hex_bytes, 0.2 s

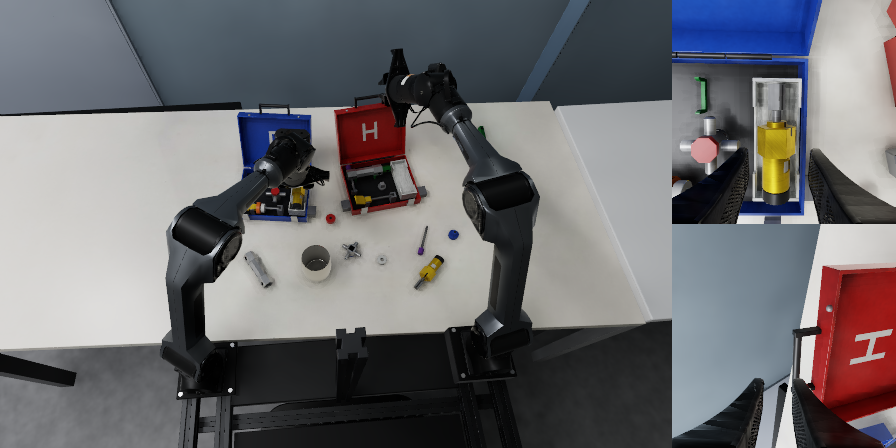R 117 694 728, -33 66 68, 9 74 -67, 20. L -93 842 560, 2 96 28, 100 -1 -6, 40. Camera 922, 0 88 47, 100 0 0

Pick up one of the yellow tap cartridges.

800800800800800800CC17FB7FE7FF80080080096B
